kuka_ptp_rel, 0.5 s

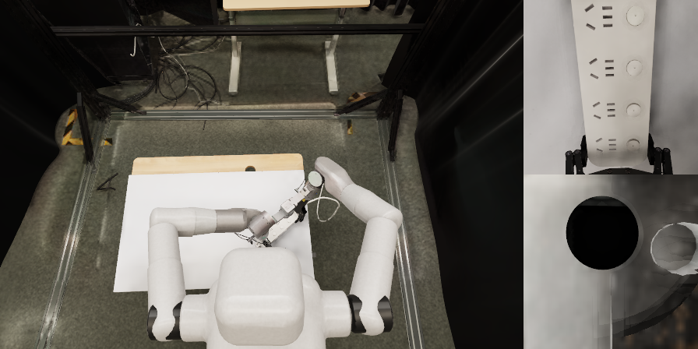R joints 69 24 -113 -51 24 -25 60, 390 -130 47, -32 38 -87, 77 63 -1, 67. L joints -67 14 108 -91 -126 49 53, 283 0 46, 0 -2 -100, -77 -63 1, 67. Camera 12 14 1368, 39 -2 -92, -3 -100 0

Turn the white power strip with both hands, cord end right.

R: PTP_REL {A1 -0.83, A2 14.25, A3 0.75, A4 -20.43, A5 3.59, A6 18.93, A7 -12.53}
R: GRIP(63.9)
L: PTP_REL {A1 -7.05, A2 -0.91, A3 6.80, A4 2.02, A5 26.87, A6 8.46, A7 -30.98}
L: GRIP(63.8)
